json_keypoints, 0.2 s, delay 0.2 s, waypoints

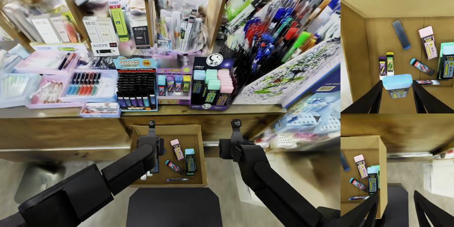R 413 -205 286, 45 1 -89, 0 -100 -1, 53. L 427 102 207, 21 1 -98, -1 -100 -2, 45. Base. Camera 218 25 882, 50 0 -86, 0 -100 0
{"right": {"points": [358.2, -206.3, 393.4, 412.5, -168.0, 287.0, 412.5, -241.4, 285.9]}, "left": {"points": [401.8, 100.6, 323.9, 426.5, 69.6, 206.0, 427.0, 134.9, 207.0]}, "base": [0.0, 0.0, 0.000]}

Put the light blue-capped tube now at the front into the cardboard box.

{"right": {"points": [359.5, -208.7, 397.4, 414.4, -170.2, 291.3, 414.4, -243.5, 290.0]}, "left": {"points": [404.3, 102.1, 311.7, 424.7, 74.6, 192.8, 425.0, 135.3, 194.3]}, "base": [-0.3, -0.1, 0.001]}
